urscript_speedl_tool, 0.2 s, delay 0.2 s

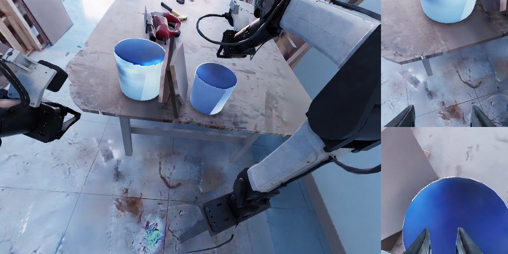R 165 270 538, -29 77 57, 91 3 41, 23. L -211 334 262, 23 64 73, 96 0 -30, 45. Camera 507, 17 77 62, 98 -21 0

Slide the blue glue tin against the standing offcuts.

speedl(in_tool([-0.087, 0.114, -0.032, 0.23, 0.29, -0.22]), a=5) # right
rq_move(239) # right
speedl(in_tool([0.000, 0.000, 0.000, 0.00, 0.00, 0.00]), a=5) # left
rq_move(138) # left
